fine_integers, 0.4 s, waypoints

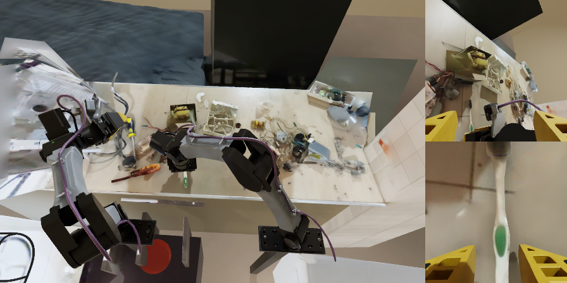R 250 102 19, 27 3 -96, 14 -99 1, 32. L 280 292 241, 76 -56 -33, -8 -59 81, 60. Camera -193 -21 877, 55 2 -84, 5 -100 1
24957,10223,1898,-30955,-2209,-4320,3196,27988,29220,24117,20001,3983,9743,5972

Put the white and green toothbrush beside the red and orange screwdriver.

25081,10179,711,-30973,-2527,-4129,2142,27992,29227,24107,20006,3988,9746,5968
